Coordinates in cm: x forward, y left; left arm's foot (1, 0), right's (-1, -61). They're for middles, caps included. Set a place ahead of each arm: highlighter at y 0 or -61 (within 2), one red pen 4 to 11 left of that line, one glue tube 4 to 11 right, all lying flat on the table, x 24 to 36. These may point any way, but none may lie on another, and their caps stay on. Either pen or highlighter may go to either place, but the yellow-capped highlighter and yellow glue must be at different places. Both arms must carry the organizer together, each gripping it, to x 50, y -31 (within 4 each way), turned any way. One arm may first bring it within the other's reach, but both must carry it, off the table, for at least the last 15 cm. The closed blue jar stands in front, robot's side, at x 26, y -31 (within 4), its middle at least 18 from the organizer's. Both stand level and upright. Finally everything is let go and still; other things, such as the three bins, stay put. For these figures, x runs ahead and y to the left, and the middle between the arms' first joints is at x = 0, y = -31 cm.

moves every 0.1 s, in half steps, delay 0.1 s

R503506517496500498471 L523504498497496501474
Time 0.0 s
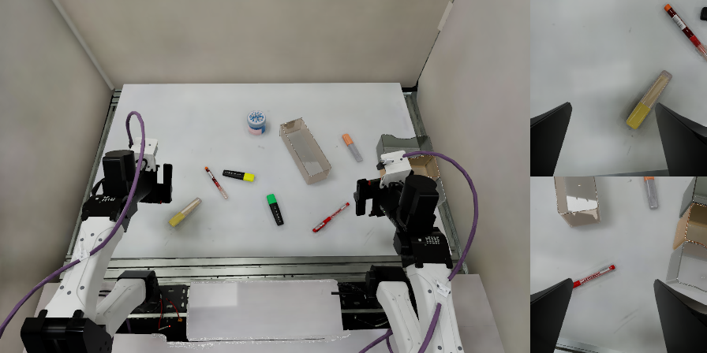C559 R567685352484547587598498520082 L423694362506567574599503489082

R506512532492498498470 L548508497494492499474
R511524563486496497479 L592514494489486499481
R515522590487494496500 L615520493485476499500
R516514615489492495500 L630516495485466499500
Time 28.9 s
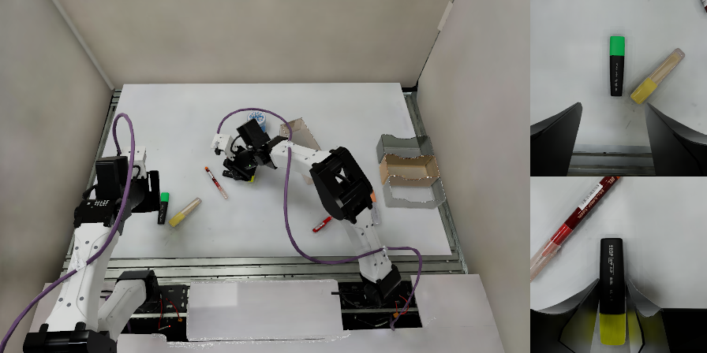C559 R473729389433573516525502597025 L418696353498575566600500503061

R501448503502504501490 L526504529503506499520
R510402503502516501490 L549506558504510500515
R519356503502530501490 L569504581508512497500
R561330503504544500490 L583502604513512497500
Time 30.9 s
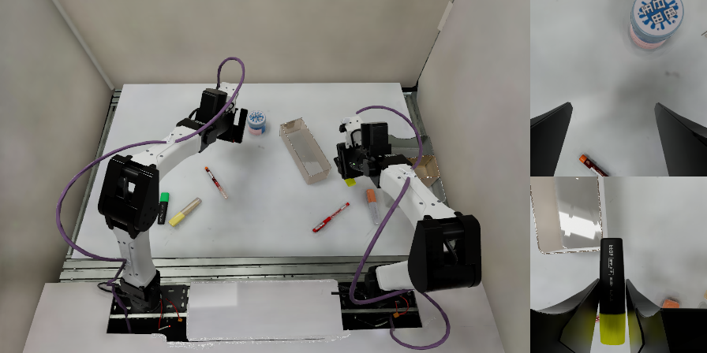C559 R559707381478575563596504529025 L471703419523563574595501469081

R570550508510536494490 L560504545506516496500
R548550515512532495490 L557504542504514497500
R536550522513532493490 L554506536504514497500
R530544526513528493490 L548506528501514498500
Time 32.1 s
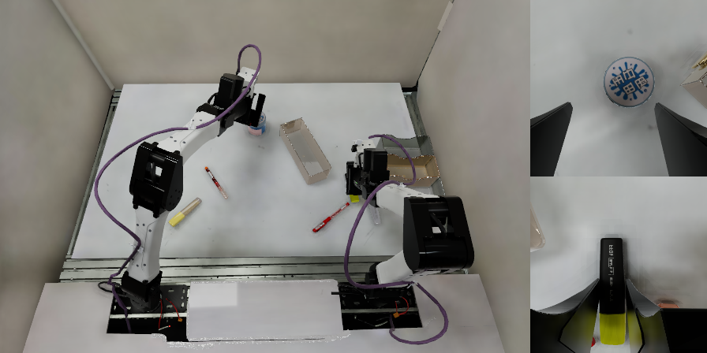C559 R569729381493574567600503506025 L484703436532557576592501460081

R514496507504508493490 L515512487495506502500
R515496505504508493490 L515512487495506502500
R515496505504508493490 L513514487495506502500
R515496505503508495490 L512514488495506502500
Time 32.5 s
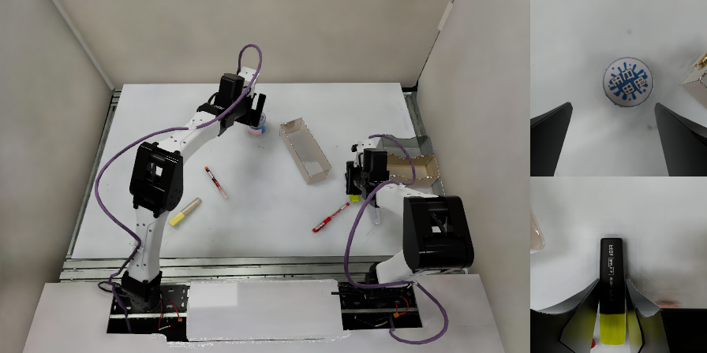C559 R569729381494573568600503506025 L485702436532557576592501460081

R515496505501506494490 L511514487495506502500
R515496505501506494490 L512514488495506502500
R515496505501506494490 L512514488496506500500
R515498505501506494490 L512514488494506499500
R515496505501506494490 L512514488496506500500
R515496505501506494490 L512514488496506500500
R515496505501506494520 L511514487496504500500
R515498505501506494520 L511514487496504500500
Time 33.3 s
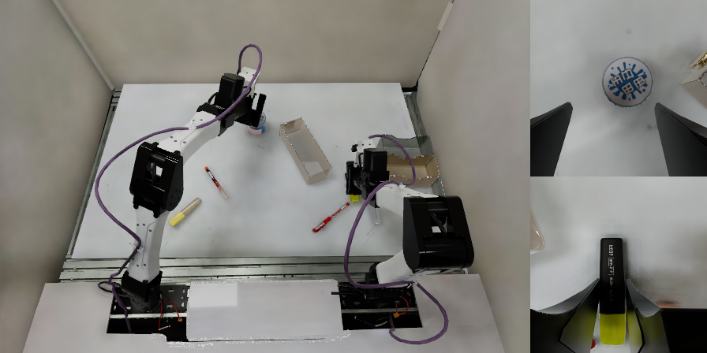C559 R569729381494573568600503506025 L485702435533557575592501460081

R513498504501506494518 L511514487496504500500
R512498504501506494500 L511514487496504500500
R509496504500504496500 L511514487495504502500
R509498504 L511514487496504500500
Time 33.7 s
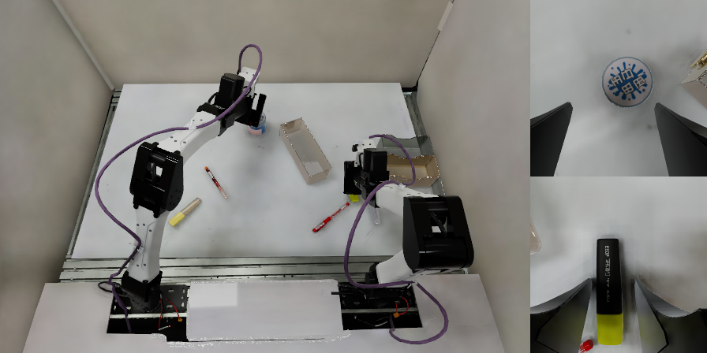C559 R569729381496573568600502505044 L485702435533557575591501460081

R507498504 L507514490496504500500
R507474504 L509520487496504500500
R507452504 L513528482495502502500
R502422496495520497500 L517544488
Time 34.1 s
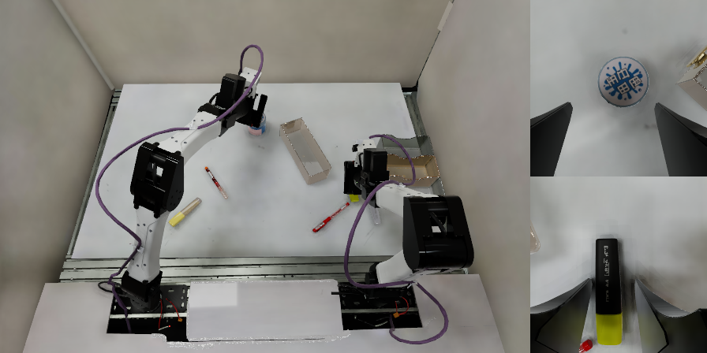C559 R570729381496573568600501504044 L486703435533557575591501459081

R497394492493536496500 L520558496
R484394474490552497500 L517570511
R477414446482564500500 L513576520
R476454414472576502500 L510568525
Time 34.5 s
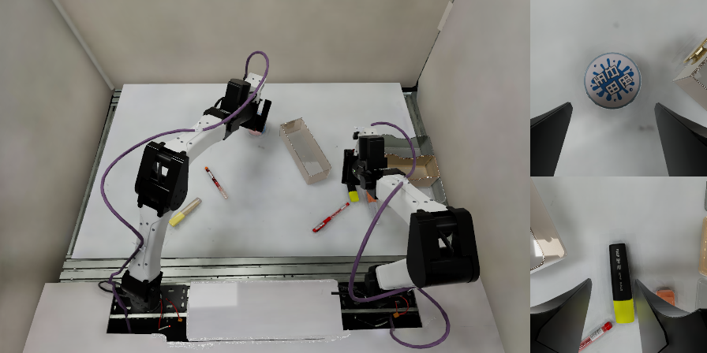C559 R566715382503574567600502493044 L489710434534559573590501457081

R476476399470582503500 L513550529
R480488396472584502500 L515526532507500495500
R483490400475582501500 L516512535510500494500
R491492411479578501500 L515506532510500494500
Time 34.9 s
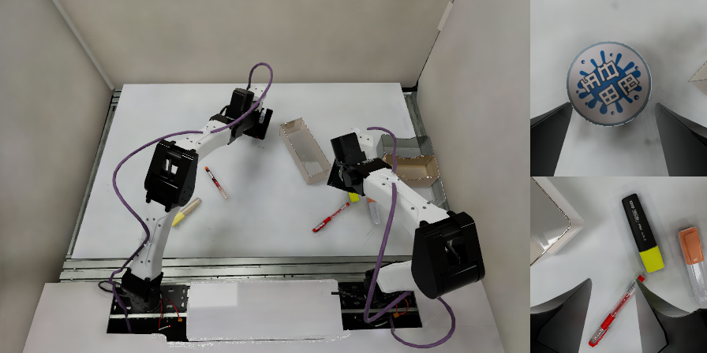C559 R556711370518582554593503464044 L490721436533562571590501457081

R493494420482574500500 L512508530507498495500
R497494429486566497500 L510508525506498496500
R498490437488558496500 L508508520504498496500
R502488447491550496500 L507504517504498496500
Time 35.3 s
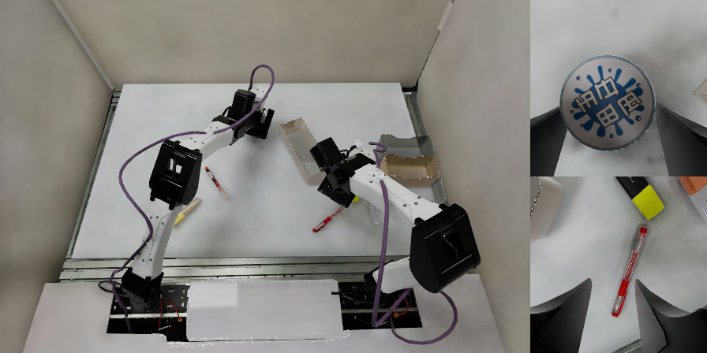C559 R551712360528588539579502438044 L491725439534561572590501457081

R504486455494542495500 L505500516504498496500
R509486464495532493500 L505494516506498496500
R512486472497526492500 L505492513506498496500
R514486480497516492500 L504490511504498496500
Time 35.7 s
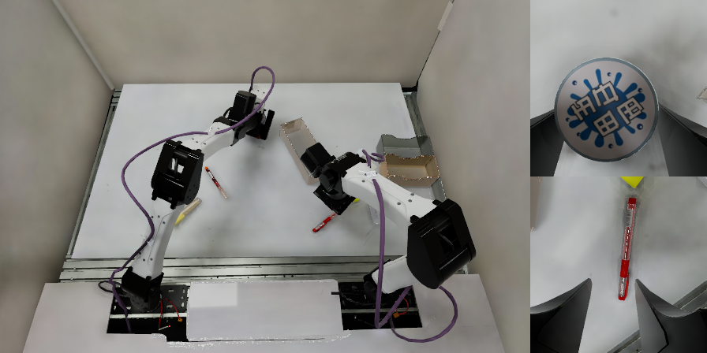C559 R548712354532590531566501425044 L492726440534561572590501457081

R517486488498510490500 L504490511
R517486493498506490500 L503492508
R516484495498504490500 L502492510
R516484495498502490500 L502492510
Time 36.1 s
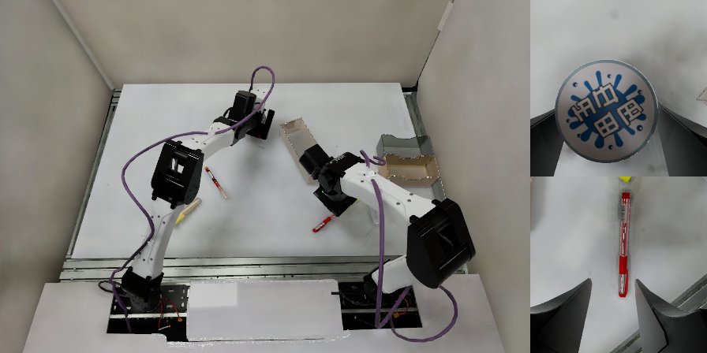C559 R548712353533590529563502422044 L492726440534561572590501457081

R516484495498502490500 L502492510
R517486493498502490500 L504492509
R517486493498502490500 L503492508
R516486495498502490500 L503492508
R516486495498500490500 L503494508
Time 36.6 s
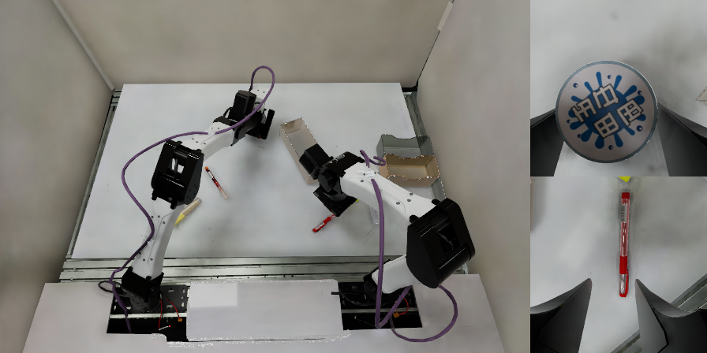C559 R548712353534590528562502422044 L492726440534560572590501457081

R517486493498500490500 L503494508
R517486493498500490500 L503494508
R517486493498500490500 L503494508
R517486493498500490500 L503494508
R516486495498500490500 L503494508504498497468
R516486495498500490500 L503494508504498497468
R513488497500500491500 L503494508504498497476
R510492498501500494500 L503494508504500497485
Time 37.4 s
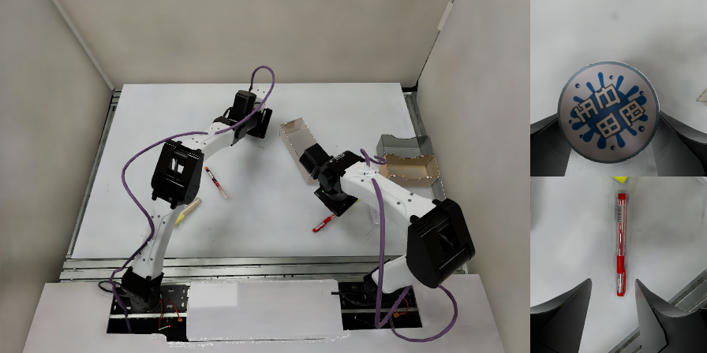C559 R548711353535590528562500421044 L492726440534560572590501457064

R510492498501500494500 L503494508504500497485
R509494500 L501494507502500496485
R511518501 L504494506
R513544502501502494500 L504494506
R515572501501504494500 L504494504
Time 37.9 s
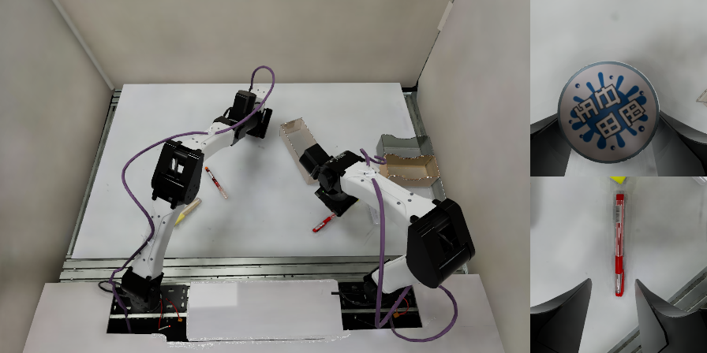C559 R549711352535589527562499422044 L492726441534560572590501457064

R518594500500506496500 L504494504
R515588505502506496500 L504494504
R510576512505504498500 L504494504
R507554517509504500500 L504494504
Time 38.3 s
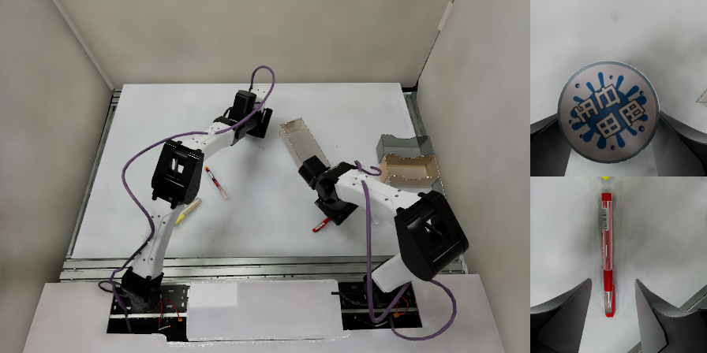C559 R550723350538589524561495421044 L492726441534560573590501457064

R508542515507504499500 L504494504
R510526512507502499500 L505494503
R512516508 L504494502
R513512500 L504494502
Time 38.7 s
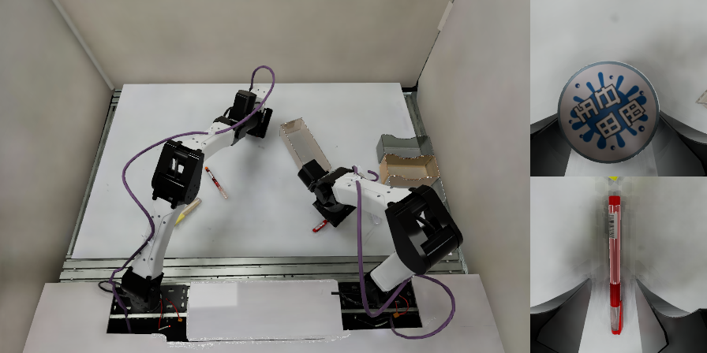C559 R550729352536589526561498421044 L492726441534560573590501457064

R514508498 L504494502
R515506496 L504494502
R517506497 L504494502
R518506495498502495500 L504494502
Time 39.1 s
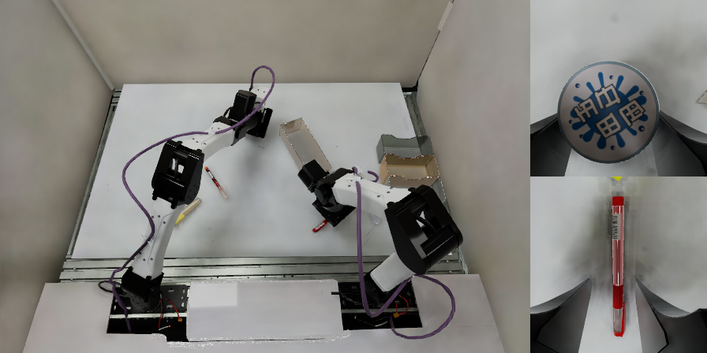C559 R550729353536589527561500421044 L492726441534560573590501457064

R518506495 L504494502
R516506495 L504494502
R515506496 L504494502
R515506496 L502494501
R515506496 L501496503
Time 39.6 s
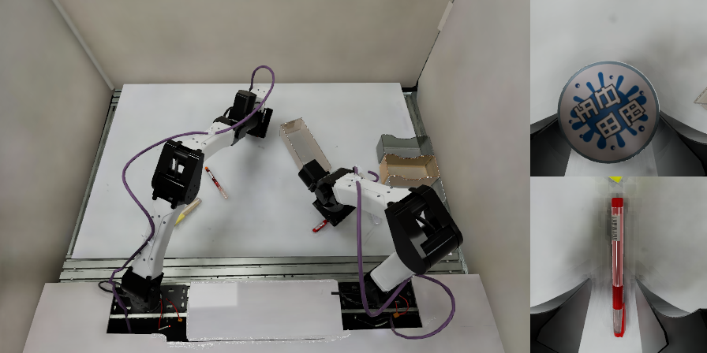C559 R550729353536589527561500421044 L492726441535560572590500457064

R513506495 L501496503
R513506495498502495460 L501496503
R513506495498502495460 L501496503
R513506495500500496469 L501496503
R513506495500500496490 L499496502
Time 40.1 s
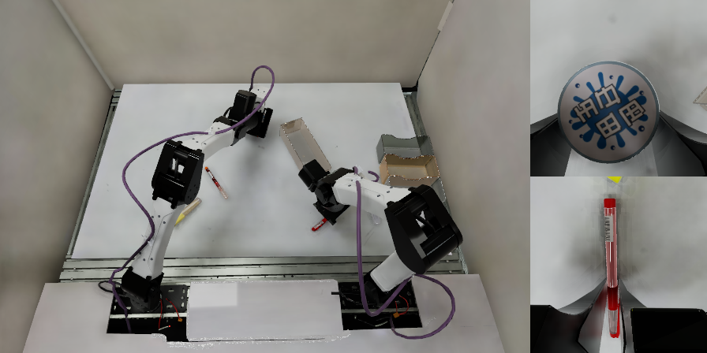C559 R550729353536589527561499420011 L493726441535560572590500457064

R513506495500500496490 L499496502
R513506495500502496490 L499496502
R513506495 L499470502
R513506495 L499446502
R513506495 L501408476502506501490
R513506495 L503376450502512501490
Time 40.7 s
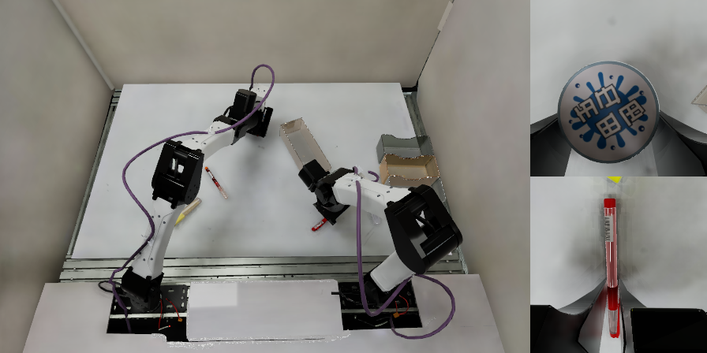C559 R550729353536589527561499420011 L493724441535559572590499457064

R513506495 L501380395501516503490
R513506495 L500376357504520502490
R513506495 L508394330509524500490
R512506495 L519414331513528497490
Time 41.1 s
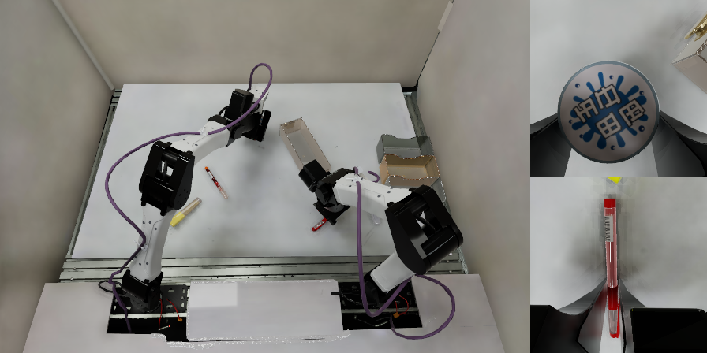C559 R550729353536589527560500420011 L491716426537564567588498453064

R512506495498500495490 L520438338515528496490
R512506495498500495490 L511458343513526497490
R512506495498500495490 L506464353513522497490
R512506495498500495490 L505460360513520497490
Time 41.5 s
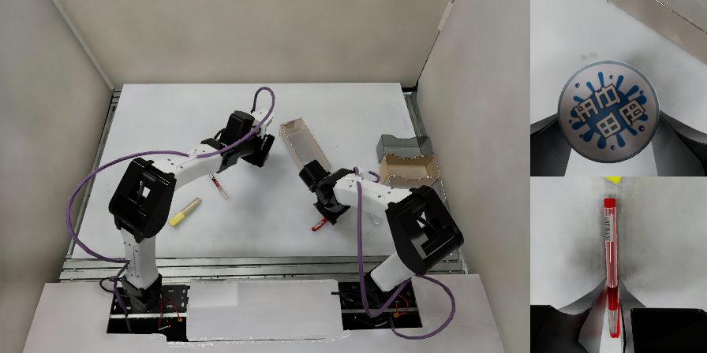C559 R550729353536589527560500420011 L494712399546564561581497441064

R512506495498500495490 L506456371515520496490
R512506495498500495490 L505460377515518496490
R512506495498500495490 L501474386513514497490
R512506495498500495490 L496490395510512498490
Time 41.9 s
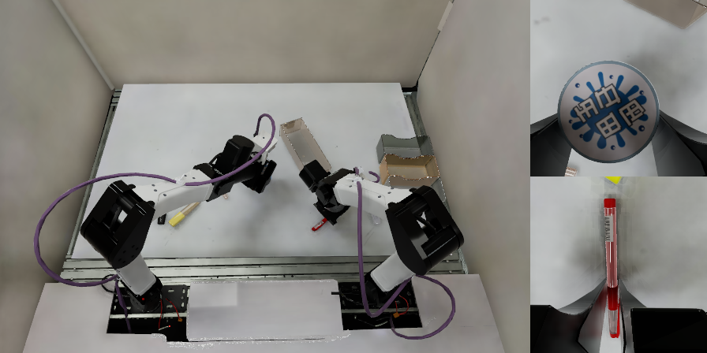C559 R550729353536589527560500420011 L497709378555562556573497432064

R512506495498500495490 L493512411509508500490
R512506495498500495490 L488528425507506499490
R512506495498500495490 L488542447507504499490
R512506495498500495490 L488546465508504497490
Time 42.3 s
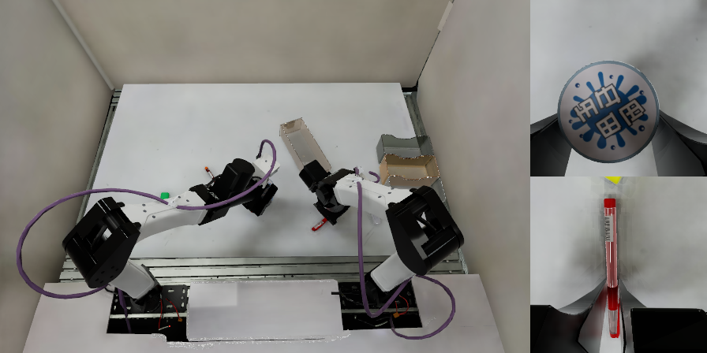C559 R550729353536589528560500420011 L497713362559562552567498426064

R512506495496500494490 L491540487509502496490
R512504495496500494490 L495538497509500496490
R512504495496500494490 L496540503508500497490
R512506495496500494490 L495542502506500501490
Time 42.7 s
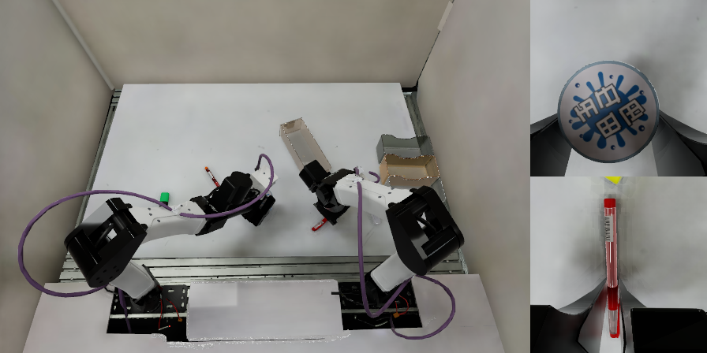C559 R550729353536589528560501420011 L497719359561561552566498425064

R512504495496500494490 L492534498
R512506495496500494490 L492524498
R512506495496500494490 L492514498
R512506495496500494490 L490512497
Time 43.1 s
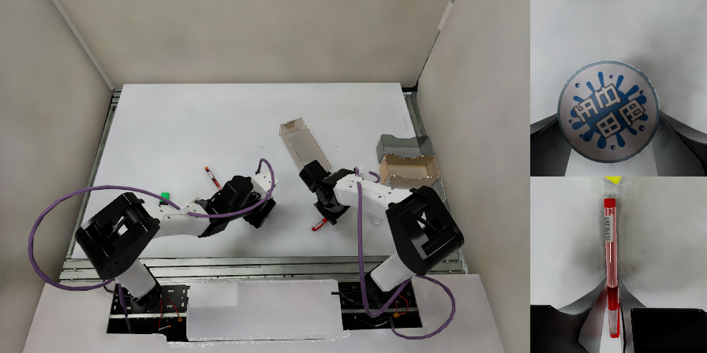C559 R550729353536589528560501420011 L497724360561560552566498425064

R512506495496500494490 L487512496
R510504494496500494490 L486512493
R509504496498500495490 L484514492
R509506496 L484514492
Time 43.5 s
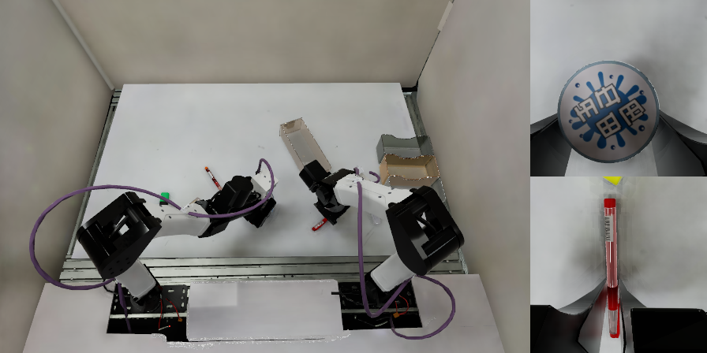C559 R550729353536589528560501420011 L498724360562559553566498425064

R509506496 L484514492
R509506496496500494490 L484514492
R510506494496500494490 L484514492
R510504494496500494490 L484514492
R509506496 L486512493
R509506496 L493504496
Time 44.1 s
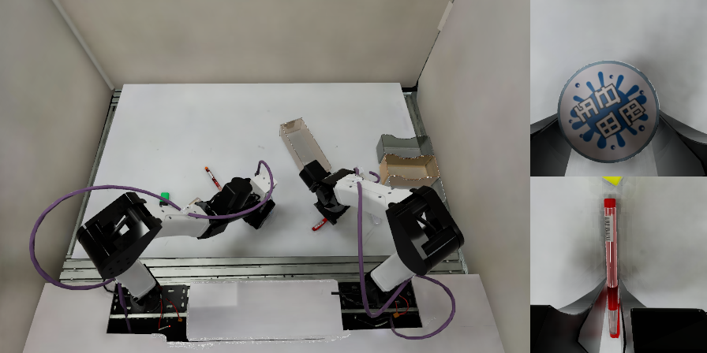C559 R550729353536589528560500420011 L497725359561560552566498425064

R509504496 L496498500
R509504496 L496500500
R509504496 L496500500
R508506497 L496498500
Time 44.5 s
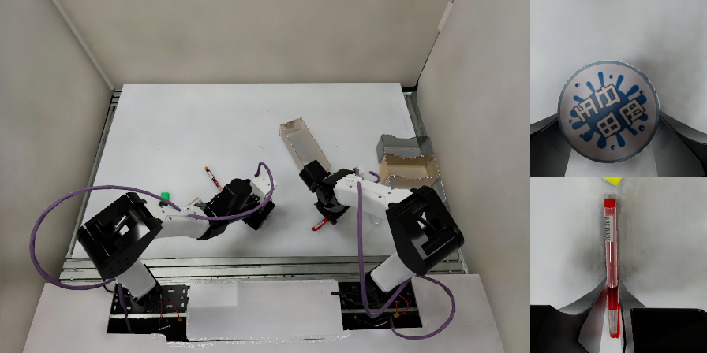C559 R550729353536589528560500420011 L496725359561559553566500425064

R506506496 L496498500
R506504496 L496498500
R506504496 L496498500
R506504496 L496498500
R506504496
R506504496
R506504496 L496500500500498500518
R506504496 L498498499500498500518
R506504496 L498498499500498500516
R506504496
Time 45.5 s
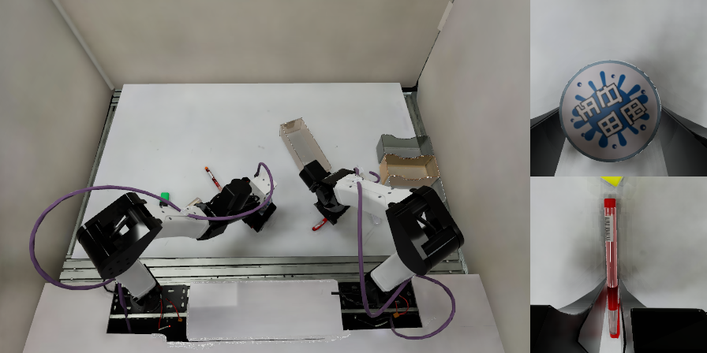C559 R550729353536589528560500420011 L496725360560559553566500425080

R506504496
R506504496 L500502496
R506504496 L500502496
R506488496 L497478496
R506472496 L497454496
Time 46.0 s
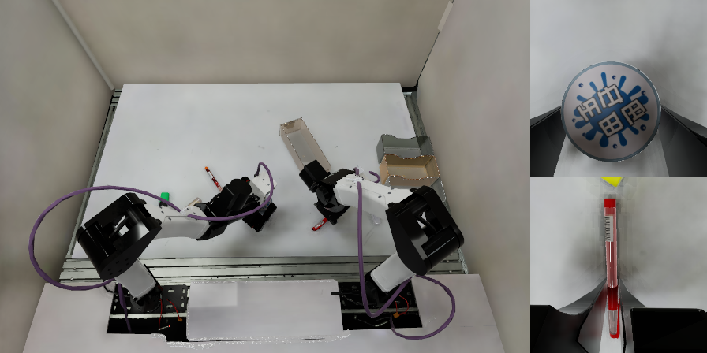C559 R550729353536589528560500420011 L496725360560559554566501425081

R507458499497488496490 L497408496
R505444503499476497490 L500372500
R495436515501460503490 L498368504490480506500
R486432524504448506490 L487386500482462513500
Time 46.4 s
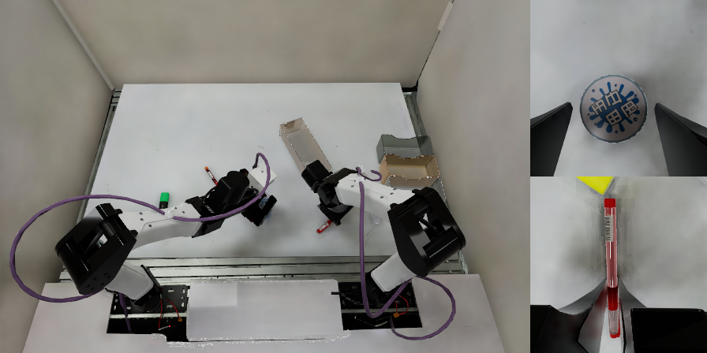C559 R554727352539588527563495423011 L497709360562555556567501425081

R485442530504442506490 L454448506471442522500
R482450536503438508490 L424502514462430528500
R479460539502438510490 L397540527460420527500
R472466542502438514490 L393554536459418524500
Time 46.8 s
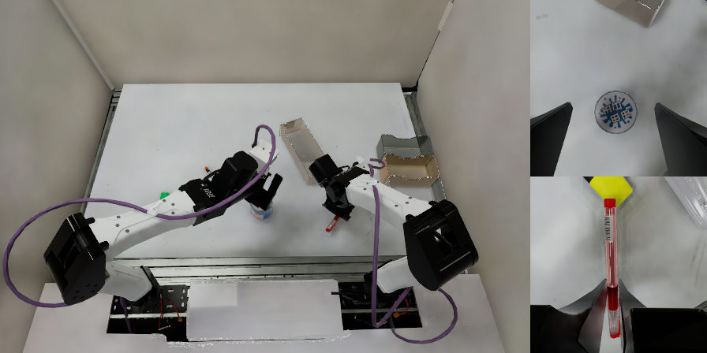C559 R557722353535588533578492438011 L496693363549559565580499440081

R468474542504438515490 L392560542461416521500
R465478543503440517490 L396554542462416517500
R466480541505442518490 L405546538467420513500
R465484539505444518490 L412540534469422509500
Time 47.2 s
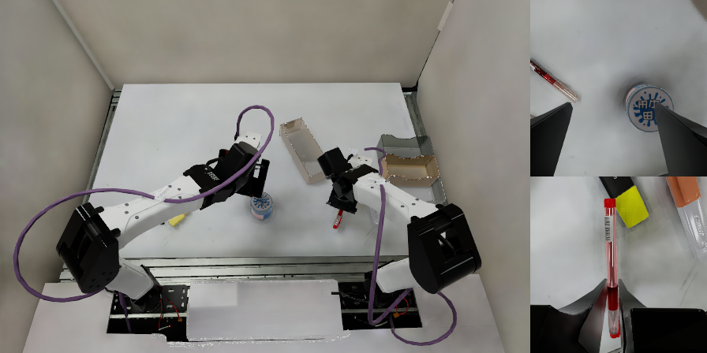C559 R558721357527589537590490458011 L484698369520572567596498473081

R464488536505446516490 L414538529471428508500
R463490533507448517490 L418536526472430506500
R464492531507450517490 L422536522473436505500
R465494530507452517490 L428532520475438505500
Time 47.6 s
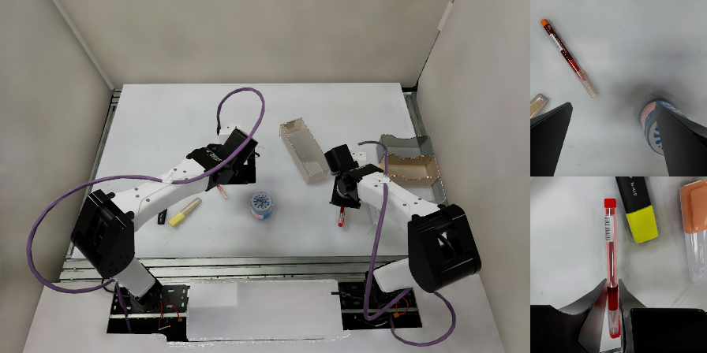C559 R559722360519590539597491476011 L474702375499579562600497505081

R463494531507456517490 L431532517476444504500
R461494530509458518490 L437530515478448505500
R462500528509462518490 L439528510478452505500
R463506526507466517490 L445526508479456503500
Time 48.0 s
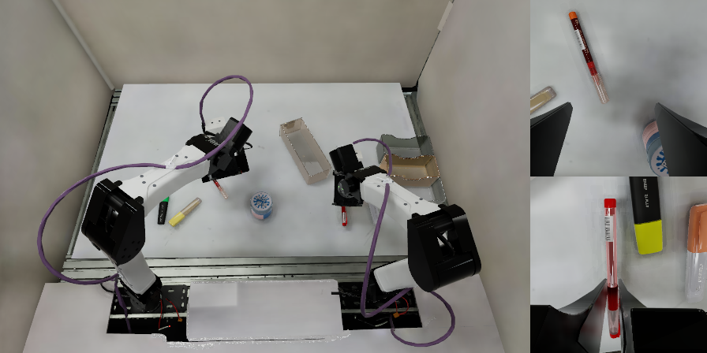C559 R559723361511591541599492491011 L467705379487583554596496529081

R463512526507474517490 L450524506480460504500
R461512525507480517490 L452524503480464504500
R461510525510484516490 L458522499482470505500
R463506526512486517490 L463522497483474503500
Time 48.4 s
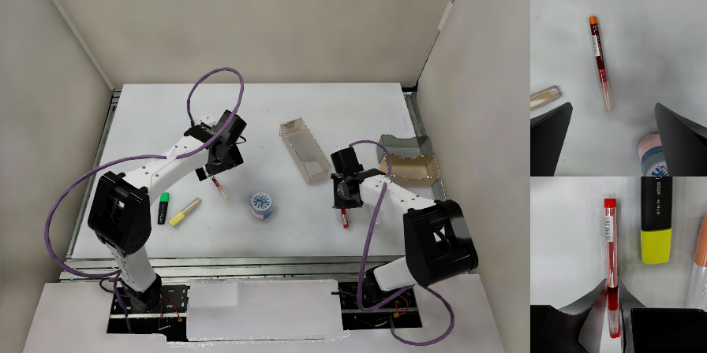C559 R559728361508591540600492498011 L462706382480586548590496544081

R463500526512488517490 L467520495483478503500
R462502522507488517490 L471518495485480504500
R464498518505488516490 L477518493485484504500
R466496514505488516490 L480518490487488505500
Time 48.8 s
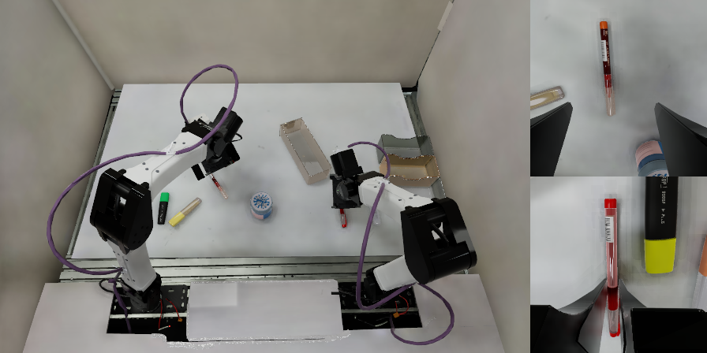C559 R558729363507590542600493499011 L459707383478587545586496551081

R467496513504488515490 L483516489487490505500
R465496512504488515490 L483516489487492505500
R467496513504488515490 L483516489487492505500
R467496513504488515490 L483516489487492505500
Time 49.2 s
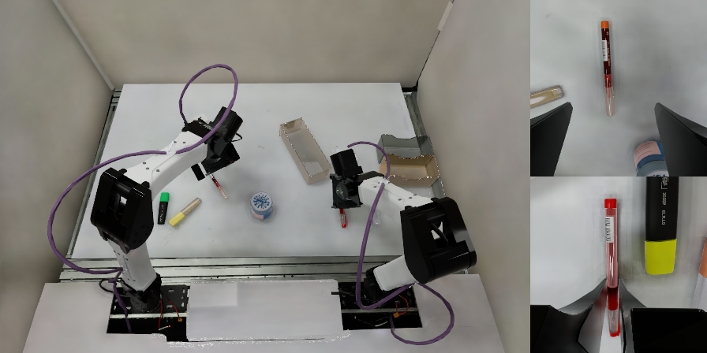C559 R558729363507590542600493499011 L459707383477587544585496552081

R467496513504488515490 L483516489487492505500
R467496513504490515490 L483516489487494505500
R467496513504490515490 L483516489487494505500
R468496511504490515490 L482516491487494505500
R468496511504490515490 L482516491487494505500
R470496512504492515490 L482516491487494505500
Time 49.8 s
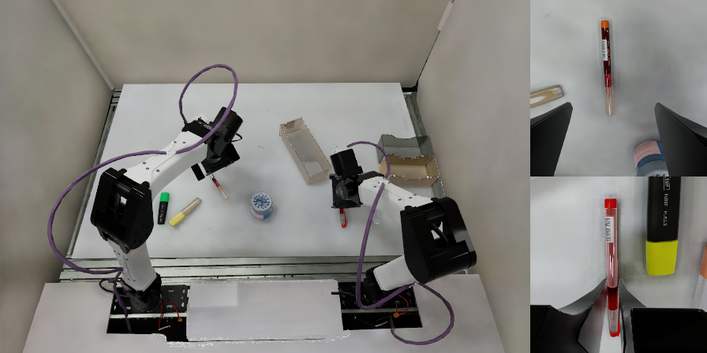C559 R558729363507590542600493500011 L459707383477587544585496552081

R470496512504492515490 L482516491487494505500
R470496512505492513490 L483516489487494505500
R470496512505492513490 L485514490488494505500
R470496512505492513490 L489510490491496504500
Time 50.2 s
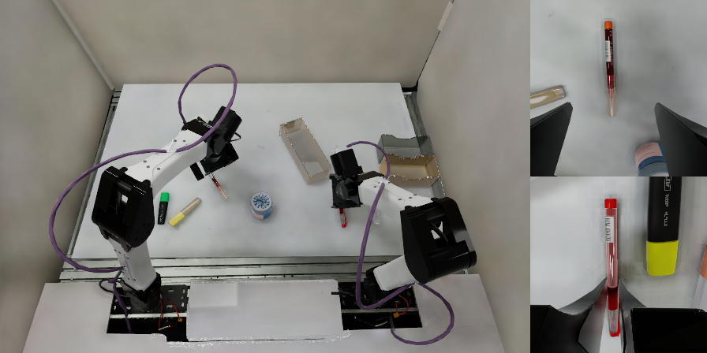C559 R558729363506590542600493500011 L458708383476588541585498553081

R470496512504492515490 L496504491495496502500
R470496512504492515490 L496502494
R472496511505494513490 L496502494
R475496510503494513490 L496502494
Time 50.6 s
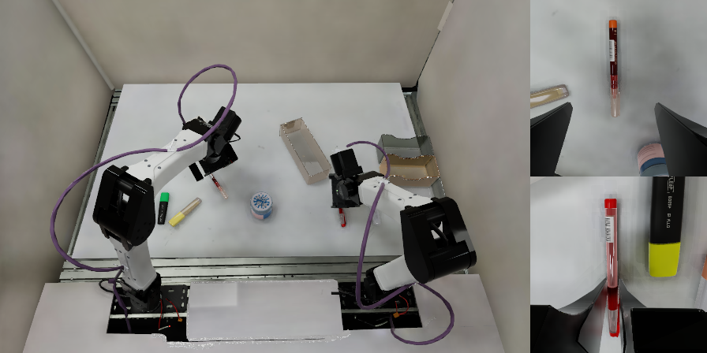C559 R558729363505590543600494501011 L458708383475588540584499554081

R475496510503494513490 L496502494
R476496508504496511490 L496502494
R476496508504496511490 L496502496
R476496508504496511490 L496502496
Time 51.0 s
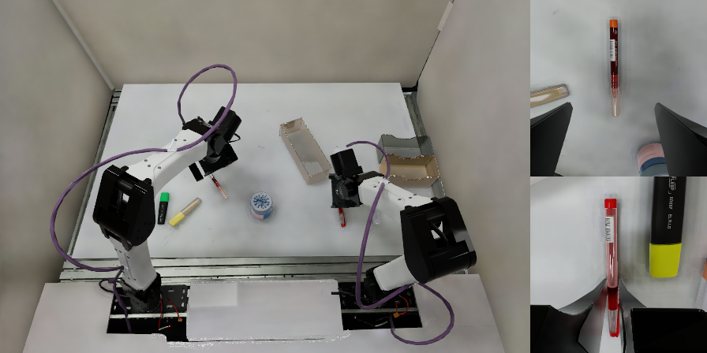C559 R557729363505590543600494501011 L458708382475588540584500554081

R478496509504496511490 L497504496
R478496509503496513490 L497504496
R478496509503496513490 L498504499
R478496509504496511490 L498504499
R476496508504494511490 L498504499
R476496508504496511490 L498504499
R478496509504496511490 L496502498
R478496509504496511490 L498502499
R478496509504496511490 L498502499
R478496509504496511490
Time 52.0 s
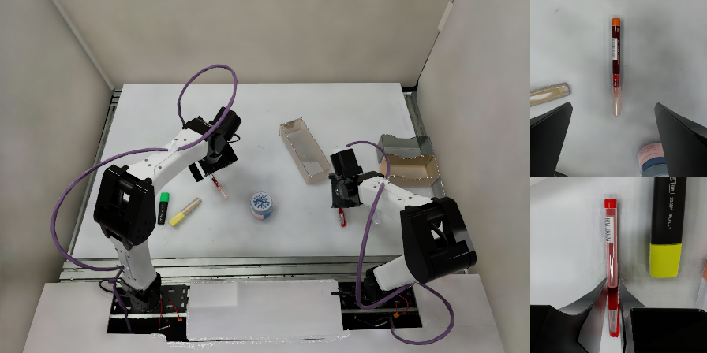C559 R557729363505590543600494501011 L457708382474589538584501555081

R478496509504496511490
R478496509504496511530 L498502499499500502461
R478496509504496511530 L498502499499500502461
R480496508502496510527 L498500499499500502471
R487494503501498507500
